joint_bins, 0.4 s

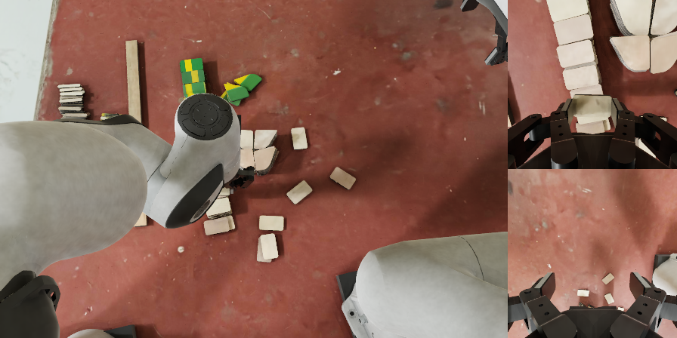R joints -8 -37 -14 -145 -9 107 29, 323 -427 357, -2 0 -100, -100 -1 2, 85. L joints -64 5 16 -156 -1 161 -80, 268 -11 73, 1 2 -100, -22 -98 -3, 44. Camera 6 -21 966, 30 -7 -95, -23 -97 0

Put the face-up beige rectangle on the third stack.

128 128 128 128 128 128 128 255 128 137 127 129 120 136 108 11
